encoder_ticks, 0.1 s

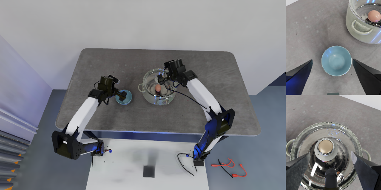R joints 28 97 94 -44 0 1, 419 -91 233, 58 29 -76, 44 -90 -1, 81. L joints -16 70 60 -37 4 15, 333 200 190, 61 -24 -76, -48 -87 -11, 80. Camera -164 21 987, 51 3 -86, 5 -100 -1
2369,3154,3121,1547,2053,2061,81,1870,2849,2735,1626,2088,2214,80

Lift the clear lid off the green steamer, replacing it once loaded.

2372,3205,3197,1489,2045,2050,80,1853,2911,2819,1547,2074,2246,79
